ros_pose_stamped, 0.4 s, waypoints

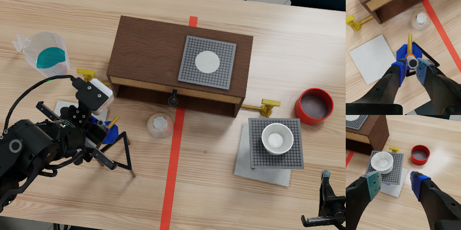R 223 -272 250, 83 22 -50, 25 -97 0, 35. L 253 129 192, 45 -25 -86, -50 -87 0, 11. Camera 66 -31 899, 31 5 -95, 16 -99 0
right_pose: {position: {x: 0.2234, y: -0.2724, z: 0.2501}, orientation: {x: -0.860, y: -0.110, z: -0.493, w: 0.066}}
right_gripper: {position: 0.0354}
left_pose: {position: {x: 0.2528, y: 0.1292, z: 0.1916}, orientation: {x: 0.931, y: -0.250, z: 0.257, w: 0.066}}
left_gripper: {position: 0.0107}

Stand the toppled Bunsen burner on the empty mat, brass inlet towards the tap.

right_pose: {position: {x: 0.2233, y: -0.2723, z: 0.2499}, orientation: {x: -0.860, y: -0.110, z: -0.493, w: 0.066}}
right_gripper: {position: 0.0362}
left_pose: {position: {x: 0.2815, y: 0.2091, z: 0.1159}, orientation: {x: 0.964, y: -0.059, z: 0.260, w: 0.013}}
left_gripper: {position: 0.0000}
